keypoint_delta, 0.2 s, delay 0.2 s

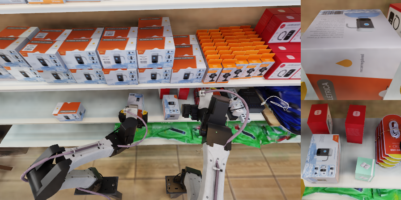R 207 533 385, -3 53 85, 100 2 3, 94. L -94 654 436, 9 24 97, 100 1 -9, 93. Camera 748, -1 78 62, 100 1 0

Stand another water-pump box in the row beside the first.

R500500500 L502505519506502499498500502
